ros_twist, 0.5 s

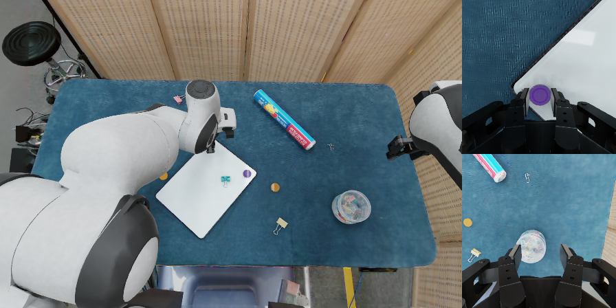R 513 -402 291, 0 0 -100, 13 -99 0, 50. L 601 111 36, -1 0 -100, -98 -21 1, 28. Camera 245 5 861, 37 3 -93, 10 -99 1

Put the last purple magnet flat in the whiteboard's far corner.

right_twist: {linear: {x: 0.000, y: 0.000, z: 0.000}, angular: {x: 0.00, y: 0.00, z: 0.00}}
right_gripper: {position: 0.050}
left_twist: {linear: {x: 0.000, y: 0.000, z: 0.000}, angular: {x: 0.00, y: 0.00, z: 0.00}}
left_gripper: {position: 0.000}
